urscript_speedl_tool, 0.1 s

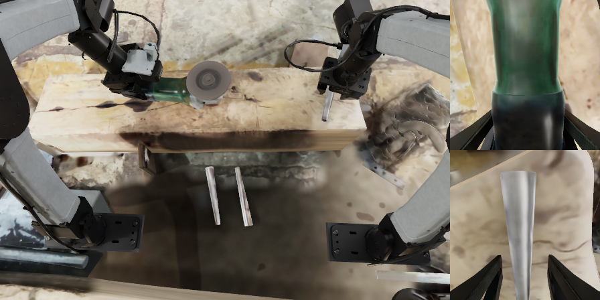R 258 625 332, 3 100 5, 95 -1 -31, 49. L -207 604 344, 40 91 -9, -19 -1 -98, 58. Camera 787, -2 96 28, 100 2 0

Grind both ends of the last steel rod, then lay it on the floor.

speedl(in_tool([0.017, 0.011, -0.018, -0.09, 0.03, -0.04]), a=5) # right
rq_move(136) # right
speedl(in_tool([0.000, 0.000, 0.000, 0.00, 0.00, 0.00]), a=5) # left
rq_move(211) # left
